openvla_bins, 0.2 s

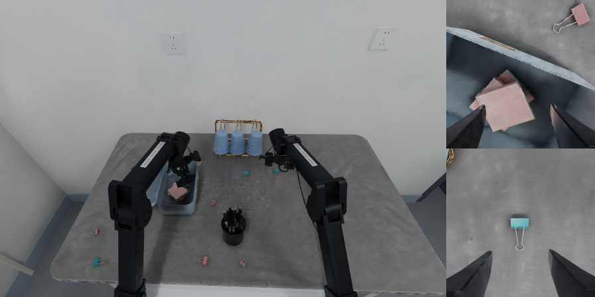R 249 78 1004, 12 38 92, 97 14 -18, 49. L -159 132 915, 9 64 76, 37 69 -62, 56. Camera 854, -2 -71 -71

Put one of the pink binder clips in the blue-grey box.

128 128 128 128 128 128 128 161 135 120 124 165 162 142
